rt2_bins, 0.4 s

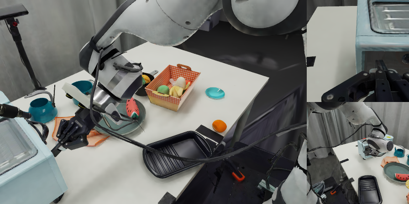R 617 215 166, 21 88 -43, 97 -23 0, 1. Camera 182 399 642, 41 -68 -61, -86 -51 0

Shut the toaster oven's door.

0 112 99 129 120 128 134 254
